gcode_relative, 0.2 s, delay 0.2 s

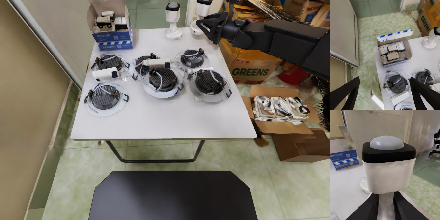R 752 -102 65, 58 82 -5, 82 -58 1, 22. L 611 263 233, 70 -11 -70, -16 -99 0, 80. Base. Camera 217 25 360, 50 0 -87, 0 -100 0

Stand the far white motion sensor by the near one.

T1 G91 G1 X0.5 Y-2.6 Z-2.3 A-0.1 B-0.2 C0.0 S0.0
T2 G91 G1 X0.0 Y0.0 Z0.0 A0.0 B0.0 C0.0 S80.3
